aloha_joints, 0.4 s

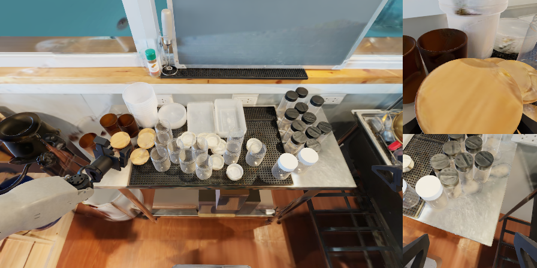R joints 49 -50 -40 126 -48 -44 17, 406 -458 219, 69 24 -69, 33 -94 0, 89. L joints 40 74 -88 -98 70 -26 -11, 556 371 60, 90 -32 -30, -34 -94 0, 66. Torso joints -117. Base. Head 0 55. Camera 158 60 721, 57 1 -82, 1 -100 0
[0.702, 1.296, -1.537, -1.708, 1.222, -0.450, -0.189, 0.74, 0.861, -0.875, -0.691, 2.200, -0.846, -0.764, 0.297, 0.99, -0.117, 0.000, 0.000, 0.000, 0.000, 0.966]

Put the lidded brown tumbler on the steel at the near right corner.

[0.716, 1.325, -1.534, -1.748, 1.233, -0.410, -0.184, 0.28, 0.836, -0.904, -0.631, 2.206, -0.819, -0.725, 0.326, 0.99, -0.117, 0.000, 0.000, 0.000, 0.000, 0.967]
